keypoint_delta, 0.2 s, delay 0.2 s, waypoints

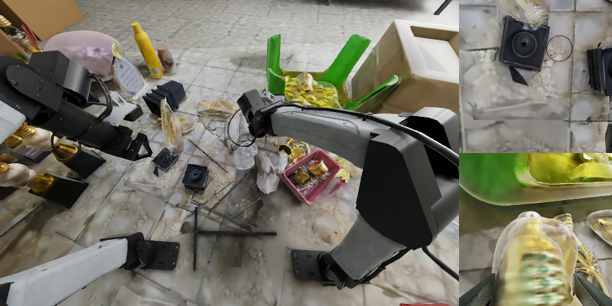R 173 436 374, 54 61 58, 84 -35 -41, 52. L -276 343 217, 8 97 23, 95 -1 -31, 97. Camera 541, -2 87 50, 100 2 0

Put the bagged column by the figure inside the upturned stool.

R573457486451511500456526528 L500500500503500498496500504
